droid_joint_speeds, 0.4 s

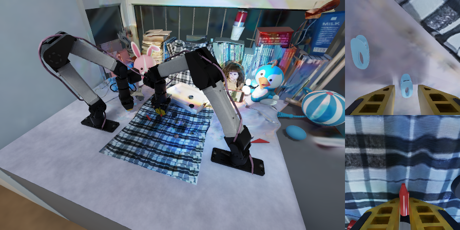R joints 67 130 104 -64 0 65, 172 60 16, -1 -1 -100, 3 -100 1, 9. L joints -27 73 34 -50 0 16, 152 261 15, 0 -1 -100, -68 -73 0, 26. Camera -417 -215 532, 73 26 -63, 33 -94 -1

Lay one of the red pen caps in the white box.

[-0.02, -0.03, 0.21, -0.24, 0.00, -0.02, 1.00, 0.00, -0.06, 0.08, -0.14, 0.00, 0.00, 0.72]
